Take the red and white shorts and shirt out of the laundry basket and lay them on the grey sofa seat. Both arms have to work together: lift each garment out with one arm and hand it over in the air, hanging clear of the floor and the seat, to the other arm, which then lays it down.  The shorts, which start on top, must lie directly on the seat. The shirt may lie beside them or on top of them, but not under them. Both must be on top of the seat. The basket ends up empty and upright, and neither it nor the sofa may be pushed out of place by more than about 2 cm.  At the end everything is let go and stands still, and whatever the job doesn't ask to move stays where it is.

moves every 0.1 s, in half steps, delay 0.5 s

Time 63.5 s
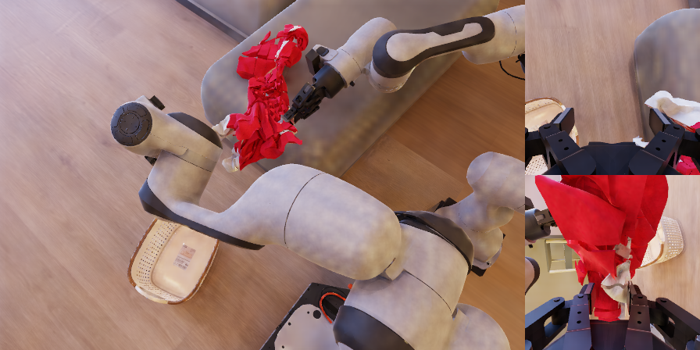C565 R519682373427535441526594524033e679645392 L449687356498591541575474561085e545611260

R555496574513496494490
R548496562512498495490
R549498566512498495490
R551500569513496494490
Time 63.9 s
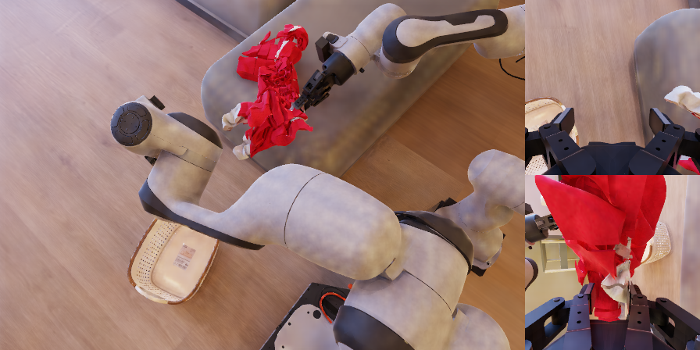C565 R526681382428538442528592526033e684644390 L449687356498591541575474561085e545611260

R557502575515496495490
R546502566515496495490
R549516569513496494490
R550530570513496494490
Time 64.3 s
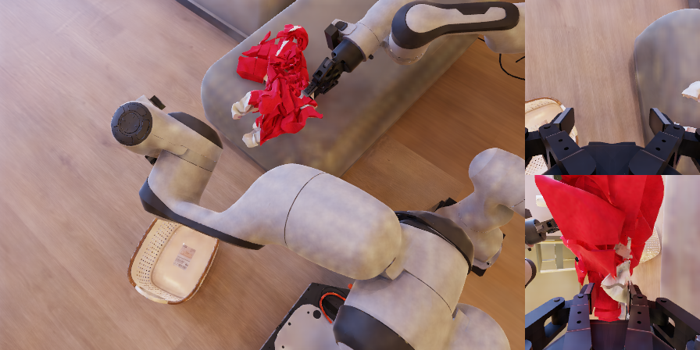C565 R533681392429541443530591528033e689644387 L449687357498591541575474561085e545611260

R540530555512496495490e506504500
R533544548510496497490e505510503
R528556536509496498490
R521572524507496499490
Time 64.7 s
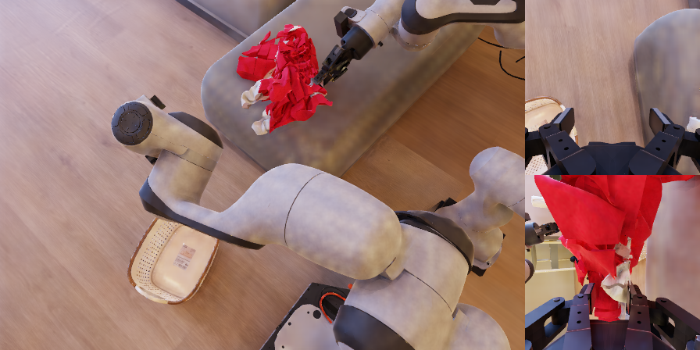C565 R540680401430544444531589532033e692644386 L449687357498591541575474561085e545611260

R513582515506496500490
R505584506504494502490
R497584500503496503490
R492558499502496506490
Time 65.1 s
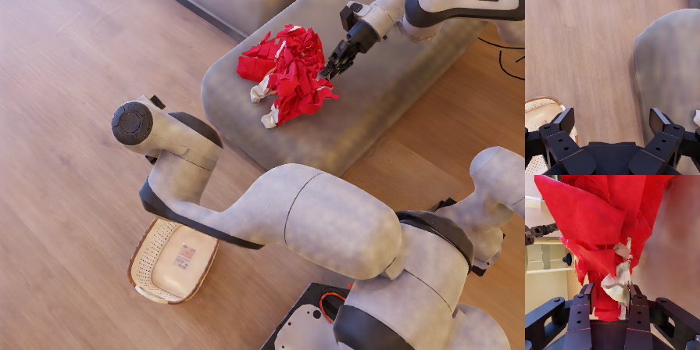C565 R546684409432548445534587535033e693644385 L449687357498591541575474561085e545611260

R489532499502498506490
R490514501504498507540
R491506502504500507540
R493504504504500507540
